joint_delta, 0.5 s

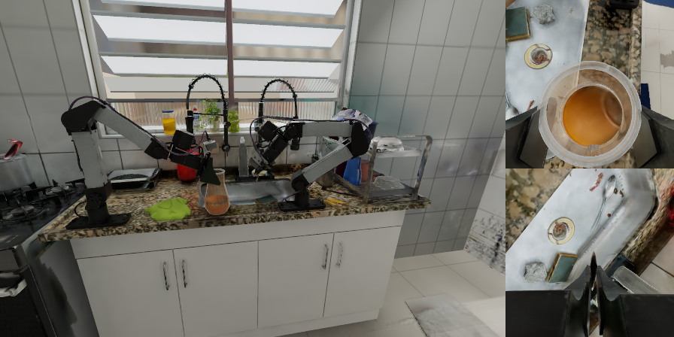R joints 74 37 37 -51 2 -73, 94 -220 278, 21 59 -78, 49 63 60, 6. L joints -83 89 48 16 1 -1, 52 -42 273, 10 -90 -42, -99 -11 2, 76. Camera -793 -54 578, 94 -15 -30, -16 -99 0

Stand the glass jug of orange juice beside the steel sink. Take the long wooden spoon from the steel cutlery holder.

R760468399598634501494 L493512472578511496459
